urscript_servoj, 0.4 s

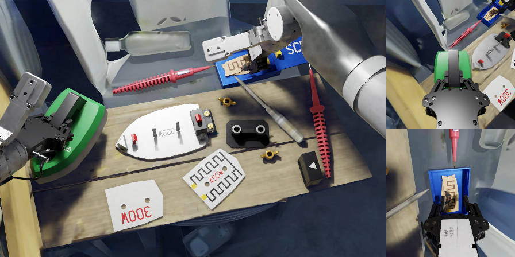R joints 78 15 -111 -33 28 7 49, 621 -167 50, 25 19 -95, 96 4 26, 42. L joints -67 70 81 -101 -71 34 -13, 502 230 191, 54 -46 -71, -65 -76 0, 22. Camera 124 68 1119, 32 -7 -95, -22 -97 0
servoj([1.3549, 0.2656, -1.9286, -0.5787, 0.4803, 0.1170, 0.8624]) # right
rq_move(100) # right
servoj([-1.1709, 1.2155, 1.4135, -1.7642, -1.2418, 0.5926, -0.2294]) # left
rq_move(175) # left

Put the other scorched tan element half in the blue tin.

servoj([1.4085, 0.4981, -1.8306, -0.9134, 0.6061, 0.3999, 0.7140]) # right
rq_move(255) # left
